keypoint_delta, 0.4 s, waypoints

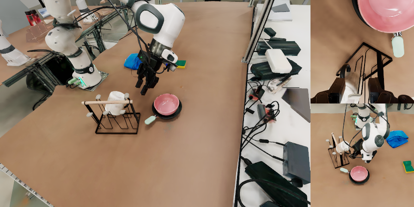R -128 473 515, -54 80 -27, 51 5 -86, 36. Camera 641, -9 75 66, 99 12 0

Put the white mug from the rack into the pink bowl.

R453526548478466451480459463
